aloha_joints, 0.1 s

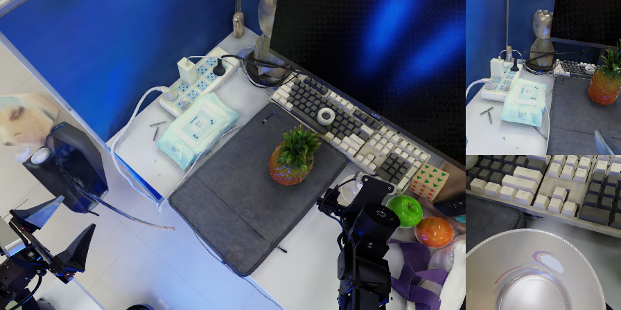R joints 18 139 116 -11 0 0, 640 -101 92, 77 24 -59, 29 -96 0, 77. L joints -9 3 16 -13 -10 -8, 230 301 238, 100 3 -4, 3 -99 16, 88. Camera 320 15 773, 30 23 -92, 61 -79 1
[-0.162, 0.046, 0.273, -0.227, -0.182, -0.143, 1.00, 0.319, 2.432, 2.020, -0.191, -0.001, 0.004, 0.87]

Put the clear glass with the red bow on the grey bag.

[-0.162, 0.046, 0.273, -0.227, -0.182, -0.143, 1.00, 0.319, 2.412, 2.031, -0.201, -0.008, -0.001, 0.75]
